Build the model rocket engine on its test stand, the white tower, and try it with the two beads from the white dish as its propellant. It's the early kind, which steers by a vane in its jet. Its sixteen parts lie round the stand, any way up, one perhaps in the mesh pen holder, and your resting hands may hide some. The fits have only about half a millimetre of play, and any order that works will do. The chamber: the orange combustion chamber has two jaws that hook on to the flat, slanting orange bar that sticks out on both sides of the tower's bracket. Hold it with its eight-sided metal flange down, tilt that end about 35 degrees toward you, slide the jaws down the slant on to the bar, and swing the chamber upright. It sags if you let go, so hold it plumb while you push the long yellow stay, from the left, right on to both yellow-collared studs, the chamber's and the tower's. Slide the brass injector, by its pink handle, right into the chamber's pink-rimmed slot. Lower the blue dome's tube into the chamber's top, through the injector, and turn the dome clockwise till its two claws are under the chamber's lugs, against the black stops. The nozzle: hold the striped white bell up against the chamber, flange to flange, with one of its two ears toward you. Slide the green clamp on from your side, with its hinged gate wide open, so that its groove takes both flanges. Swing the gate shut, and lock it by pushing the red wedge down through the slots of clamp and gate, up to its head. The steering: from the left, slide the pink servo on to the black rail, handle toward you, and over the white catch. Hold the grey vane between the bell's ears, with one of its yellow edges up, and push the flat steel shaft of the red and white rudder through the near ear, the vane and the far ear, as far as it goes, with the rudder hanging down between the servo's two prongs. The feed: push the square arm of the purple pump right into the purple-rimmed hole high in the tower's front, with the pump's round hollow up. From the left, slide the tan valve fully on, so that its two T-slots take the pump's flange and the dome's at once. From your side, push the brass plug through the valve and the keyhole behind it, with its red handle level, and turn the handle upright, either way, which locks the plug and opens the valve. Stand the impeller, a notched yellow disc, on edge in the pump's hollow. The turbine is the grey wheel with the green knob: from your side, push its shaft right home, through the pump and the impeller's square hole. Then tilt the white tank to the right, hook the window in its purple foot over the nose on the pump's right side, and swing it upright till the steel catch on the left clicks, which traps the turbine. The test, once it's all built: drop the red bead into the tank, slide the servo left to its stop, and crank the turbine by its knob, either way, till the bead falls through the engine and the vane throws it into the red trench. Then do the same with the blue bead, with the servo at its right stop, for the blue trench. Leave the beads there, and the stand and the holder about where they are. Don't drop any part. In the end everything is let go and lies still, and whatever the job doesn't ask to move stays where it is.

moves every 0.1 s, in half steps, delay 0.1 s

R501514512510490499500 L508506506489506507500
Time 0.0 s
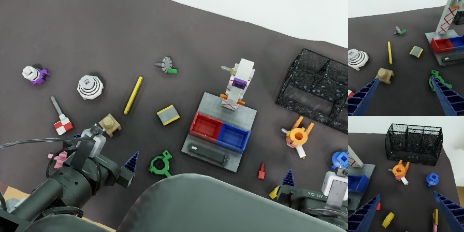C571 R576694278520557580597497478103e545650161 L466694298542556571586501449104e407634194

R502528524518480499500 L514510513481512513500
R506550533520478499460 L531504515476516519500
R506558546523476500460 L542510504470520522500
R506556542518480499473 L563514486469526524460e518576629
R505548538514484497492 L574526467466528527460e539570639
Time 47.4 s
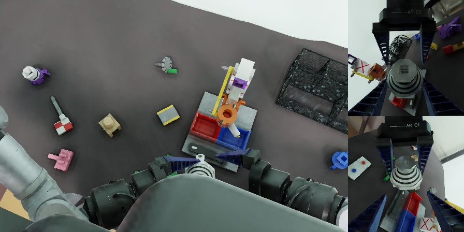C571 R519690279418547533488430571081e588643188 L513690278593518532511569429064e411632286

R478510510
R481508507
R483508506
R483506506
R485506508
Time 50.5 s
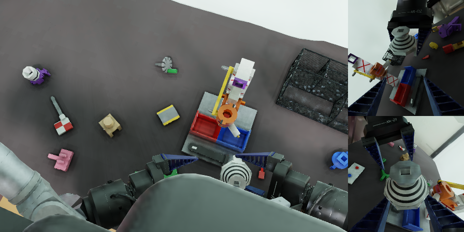C571 R533690281414532541516441579063e586644189 L511690278593517532511570429074e406632282

R573562574446522522490 L447490478
R518568578442518517490 L462486522499498504460e448466482
R485576578443514510490 L484476566500496506460e453454493
R457558565456508505490 L495462602499496511468
R450546548465508501490 L496464613494498518487
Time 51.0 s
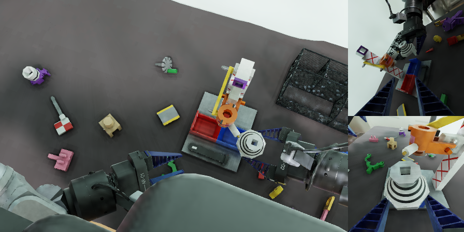C571 R540706299415538538536489592063e584644215 L502686285592522534509570429037e397623280

R451524533482504501490 L496476613498498533500
R455506526 L493496603498496550500
R466502519 L502514564498494556500
R469500516 L505536536498494565500
R477500514 L506560499494494576500e621482577
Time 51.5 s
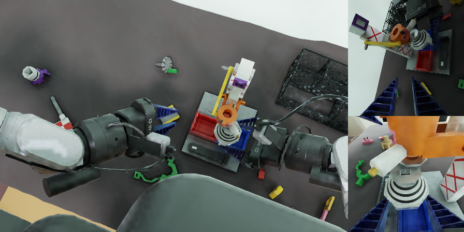C571 R528710306416541535539501592063e578644225 L500686310576553538490567426029e401605292

R481500513 L507572478493494584500e655504574
R492500508 L509580444488494590500e690522565
R499500504 L510580425484494593500e718532546
L513568412481496587500e721534516
R503500503 L518552407478494578500e705536487
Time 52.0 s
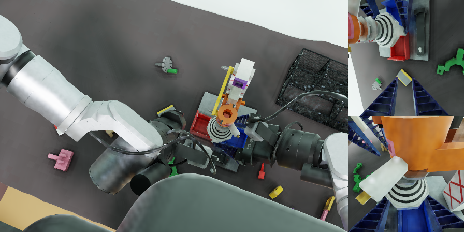C571 R524710308416541535538500592063e576645226 L501703303528589535462544419029e433608304

L519532419480494559500e658530470
L520516439483494539500
L506510457485494529500
L508504459486496520500
L502500467488498518500
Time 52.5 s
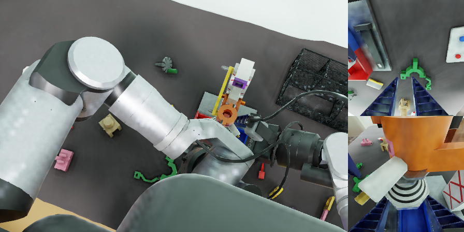C571 R524710308416541535538500592063e576645226 L503710283484597518453509412029e465614298

L502498468489500513500
L499508488495498505500
L498518499
L496514501
L498506499
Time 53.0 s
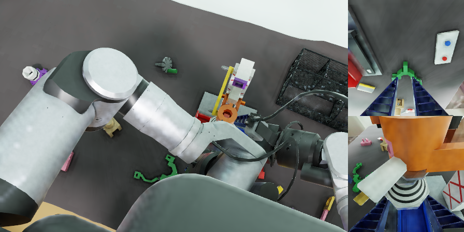C571 R525710308416541535539500592063e576645226 L503711279477597512454500411029e470616295

hold
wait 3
R500498500
R500496500502500500490
R500494500
R501494498
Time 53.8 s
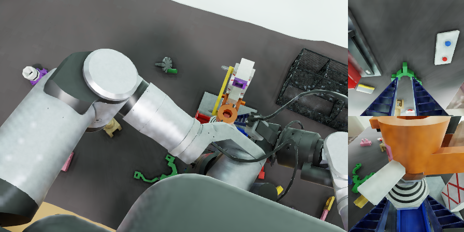C571 R525710308416541535539500592063e576645226 L503712279477597512454500411029e470617295

hold
hold
hold
hold
L497516503
L493528504
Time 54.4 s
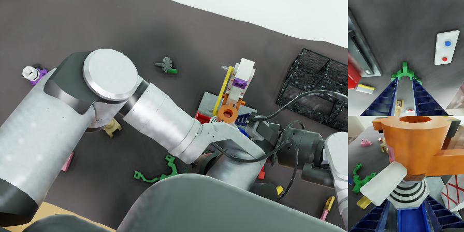C571 R525709308416541535539499592063e577645225 L503712279477597512454500411029e470617295

L491526504502502501500
L495520503
L494518501
L495516503
L496514501
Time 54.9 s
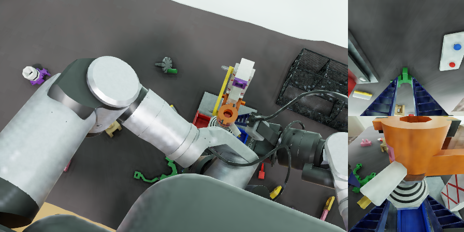C571 R525709308416541535539499592063e577645225 L501719280477596513453501412029e469620294

L496512501
L496512501
L497512503
L499510502
L499504502500498500472
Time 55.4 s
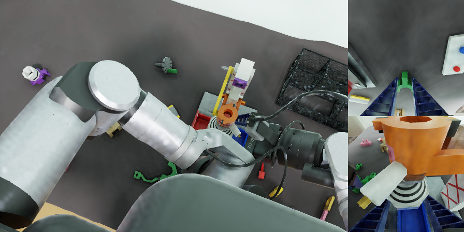C571 R525709308416541535539499592063e577645225 L501721280477596513453501412029e469622293

L500500500500498500472e491510498
L500500500500500500487e492510500
L498500500498500500492
L499500502500498500492
L499500502500498500492
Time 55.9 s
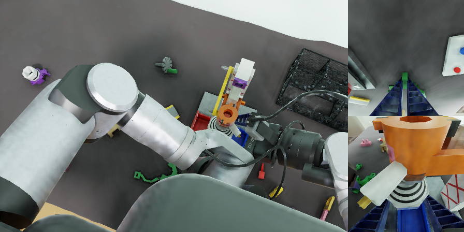C571 R525709308416541535539499592063e577645225 L501722280477596513452500412010e468623293

hold
hold
L499484502
L499470502
L504458507503500495492
L507452511504500493492
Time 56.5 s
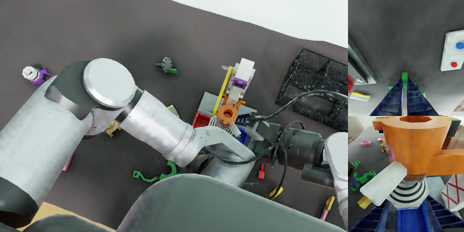C571 R525709308416541535539499592063e577645225 L500718280477597513453500412010e466621295

L519464551515500478492
L531480589525500461492
L525472607529504453491
L523460608529508451491
L520444604527514452491e388474520
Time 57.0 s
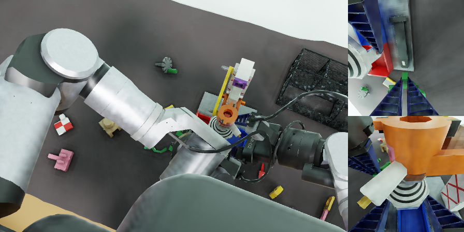C571 R525709308416541535539499592063e577645225 L507709301508594532457533416010e452613302

L518434596525518452491e381474510
L519420584519524454491
L519408574518530456491
L513392559516536459491
L509384543513542462491
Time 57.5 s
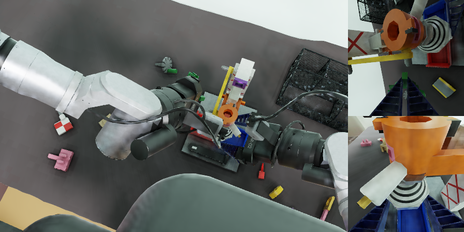C571 R525709308416541535539499592063e577645225 L514688325556572542462567436010e422602303

L502376524509546469491
L492374510506548476491
L484374487506552482491
L472382470505554488491
L460394448503556497491
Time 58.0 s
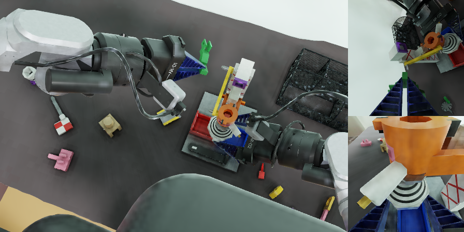C571 R525709308416541535539499592063e577645225 L512653323585552505454580462010e402581293

L451406436503556505491
L441430422503554514491
L437448413504552517491e472484470
L432474404504548524491e473498474
L432490402507546527491
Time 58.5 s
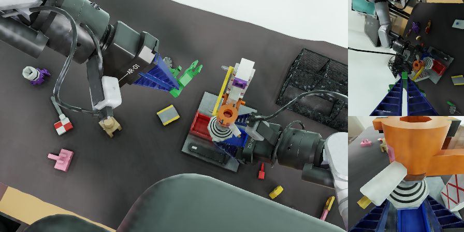C571 R525709308416541535539499592063e577645225 L497638303572562468433573490010e397569286

L435520399510544531491
L438542404514542531491
L449570412517538533491
L459588422519534534491e526512530
L480604439523528533491e551524553
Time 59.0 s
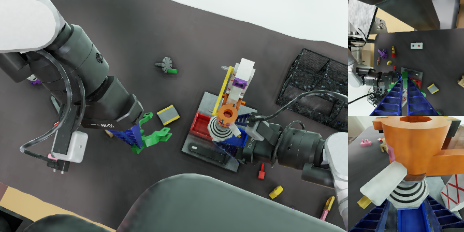C571 R525709308416541535539499592063e577645225 L481650280534584458416548526010e399567286

L500614452526524529491
L528612472528518522491
L544610487530512519491
L567598506533506514491e646564556
L581586519533500508491e639582537
